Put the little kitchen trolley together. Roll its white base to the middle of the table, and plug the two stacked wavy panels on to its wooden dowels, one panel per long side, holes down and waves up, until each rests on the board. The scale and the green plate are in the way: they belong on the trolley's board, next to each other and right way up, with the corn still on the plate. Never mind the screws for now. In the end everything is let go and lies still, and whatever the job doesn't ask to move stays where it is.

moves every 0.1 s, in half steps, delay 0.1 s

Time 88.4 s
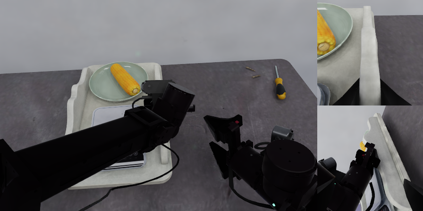C549 R527603319453526584527595486088 L501620358494553585600499507018

L500504498
L500504498
L500504500
L500504500
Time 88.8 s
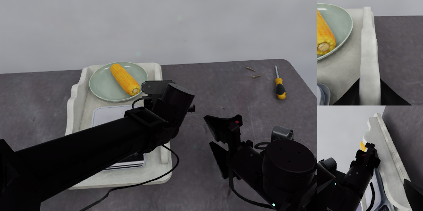C549 R527603319453526584527595486088 L501620358494552585600499507018

L500504498
hold
hold
hold
hold
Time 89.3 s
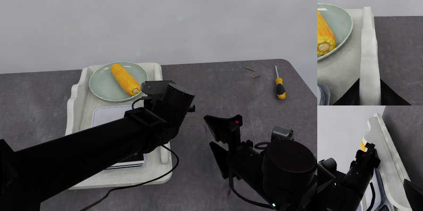C549 R527603319453526584527595486088 L501620358494552585600499507018

R523500486 L507502492
R546498471 L513502485
R559502464 L524504474
R555506462 L535504460
R553508462 L541504455
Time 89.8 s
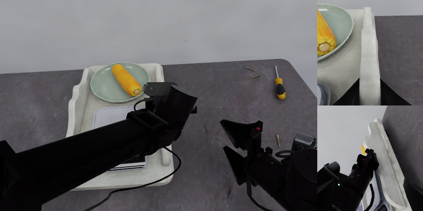C549 R536602314454524585526596487088 L503620356494552585600500507018

R547508463 L537504457
R532508472 L522504470
R524508478 L510502479498494500490
R524506480 L501504484498492502490
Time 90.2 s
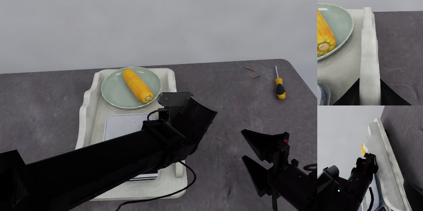C549 R545602309454525585526596486088 L512620349497552586600498504018

R521506482 L497502486498492504490
R517506483 L497504488500492504490
R513506487 L497504490500494504490
R511504489 L497502492500494502490
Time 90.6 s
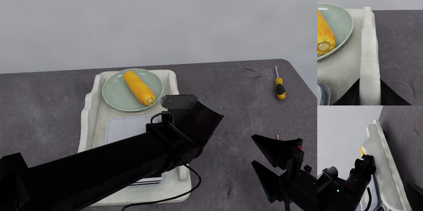C549 R549603306454525585526596486088 L513620347496552585600498506018

R505502492 L499502490500494502490
R498502496 L501502488500494502490
R496502498 L505502484
L503502488
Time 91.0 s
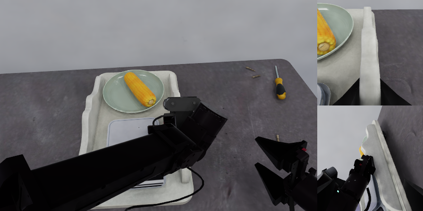C549 R551603305453525585526595486088 L515620345495552585600499506018

L496502494
L492502499
L492502501498496502533
L492502501500496502533
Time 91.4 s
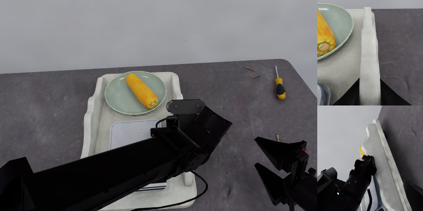C549 R550603305453525585526595486088 L516620343495552585600498506021

L492502501500496502526
L490504501500498504507
L492504501
L494502502
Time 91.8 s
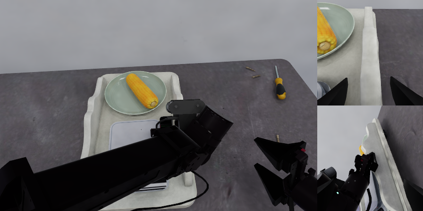C549 R550603305453526584527595486088 L516620343495552585600498507050

L496500504
L496500504
hold
hold
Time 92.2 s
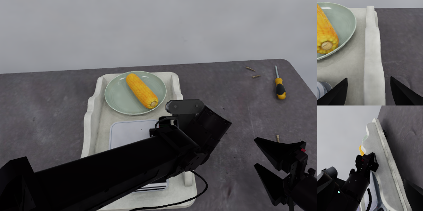C549 R550603305453526584527595486088 L515621344494552585600499508050

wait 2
L501464492
L499430484
L488410469
L479412462
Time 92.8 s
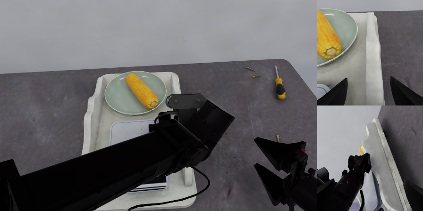C549 R550603305453526584527595486088 L515613342494552585600500507050

L465426455
L457436451
L472464468
L489488485
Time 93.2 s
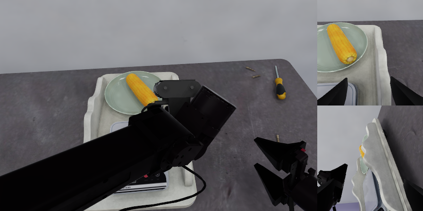C549 R550603305453526584527595486088 L509598335494551586600499507050

L500508494
L500506496
L502502496
hold
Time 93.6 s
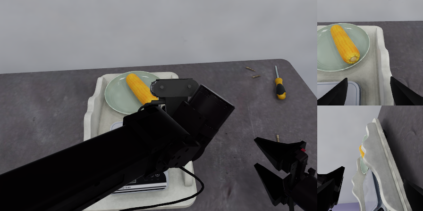C549 R550603305453526584527595486088 L508597334494552585600500508050

hold
hold
hold
hold
hold
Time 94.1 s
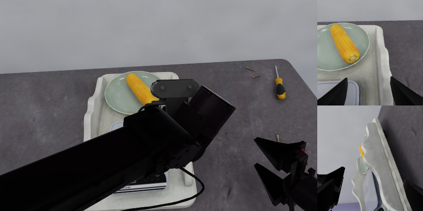C549 R550603305453526584527595486088 L508598334494552585600500508050

hold
hold
hold
hold
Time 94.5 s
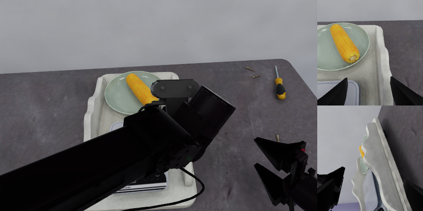C549 R550603305453526584527595486088 L508598334494552585600500508050

hold
hold
hold
hold
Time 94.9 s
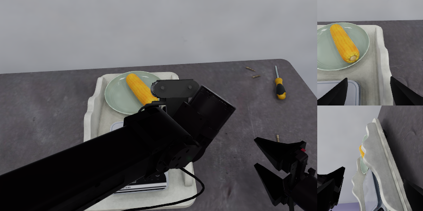C549 R550603305453526584527595486088 L508598333494552585600500507050

done
